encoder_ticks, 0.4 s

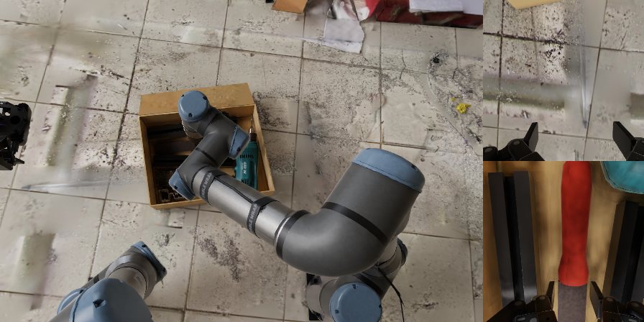R joints -38 -119 -100 -51 90 136, 481 70 24, 0 0 -100, -99 -10 0, 45. L joints -50 -79 -108 -83 90 130, 400 491 262, 0 0 -100, -100 0 0, 87. Camera 151 2 1069, 25 -6 -97, -1 -100 6
1615,695,915,1462,3072,3596,45,1476,1145,819,1106,3072,3523,87

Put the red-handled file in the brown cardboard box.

1615,718,929,1426,3072,3595,49,1476,1145,819,1106,3072,3523,88
